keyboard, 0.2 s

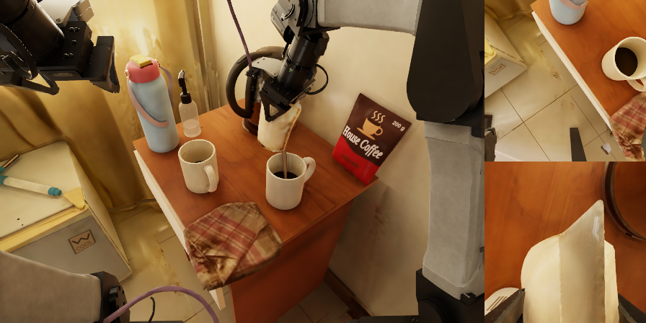R 64 359 531, -26 94 21, 63 0 78, 46. L -242 202 378, 1 88 47, 100 0 -1, 89. Camera 510, -2 69 72, 100 3 0

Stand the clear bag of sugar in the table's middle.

R> a26 f9 w6 q4 x6
